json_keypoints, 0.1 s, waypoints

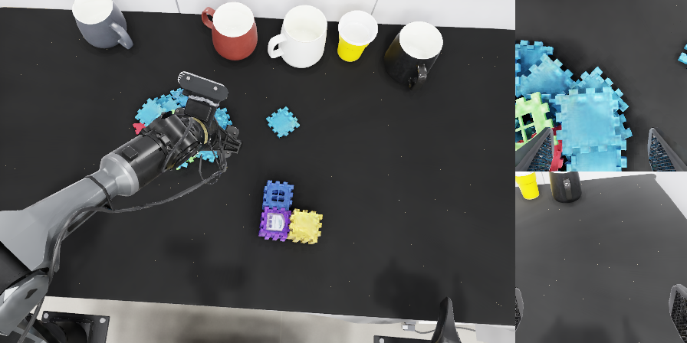R 97 -330 201, 89 -13 -44, -15 -99 -1, 100. L 391 79 58, 45 -12 -88, -30 -95 -2, 65. Camera 98 -28 798, 28 2 -96, 8 -100 0
{"right": {"points": [-9.7, -315.0, 253.9, 106.1, -271.1, 202.3, 88.2, -389.6, 200.6]}, "left": {"points": [337.2, 93.8, 163.9, 378.7, 38.6, 56.9, 404.1, 120.1, 58.8]}}

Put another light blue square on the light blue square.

{"right": {"points": [-9.7, -315.0, 254.0, 106.1, -271.2, 202.3, 88.2, -389.6, 200.7]}, "left": {"points": [335.9, 106.2, 177.5, 387.5, 48.7, 75.9, 407.5, 133.2, 75.3]}}
